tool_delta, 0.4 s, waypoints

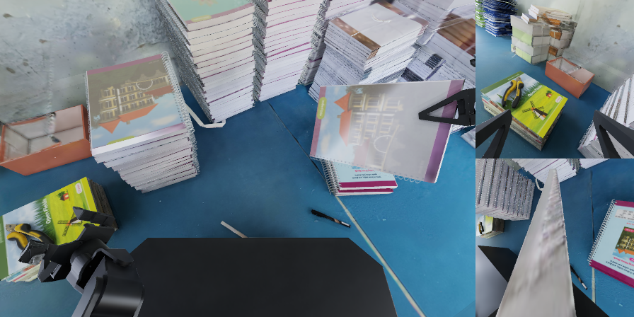R 409 349 306, -65 69 32, 75 53 40, 19. L -365 465 90, -83 21 51, 47 -23 85, 89. Base. Camera 784, 0 87 49, 100 0 0

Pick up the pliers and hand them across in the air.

R475563476478476462481 L481461558505486506501 B500500500
